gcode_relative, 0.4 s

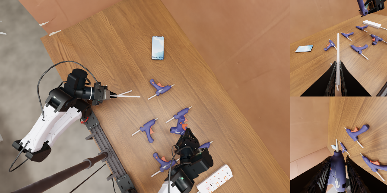R 381 -118 200, 53 59 -61, -58 -28 -77, 31. L 187 200 208, 74 -45 -51, -56 -83 -8, 6. Camera 218 -18 999, 11 17 -98, 85 -52 1

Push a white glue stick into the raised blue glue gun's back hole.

T1 G91 G1 X-0.1 Y0.0 Z-0.1 A-0.3 B-0.3 C0.3 S0.0
T2 G91 G1 X5.6 Y-52.5 Z20.3 A-0.1 B-0.1 C-5.0 S0.0
